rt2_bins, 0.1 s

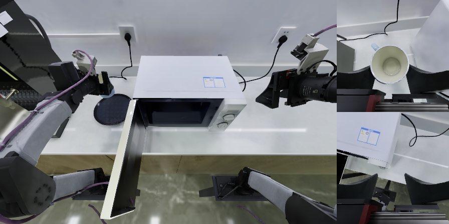R 238 -328 341, 75 21 -63, 26 -97 -2, 86. L 406 327 225, 90 -12 -43, -14 -99 0, 79. Camera -48 12 668, 56 0 -83, 0 -100 0

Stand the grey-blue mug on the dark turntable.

0 128 128 128 128 128 128 0 129 130 118 128 127 130 144
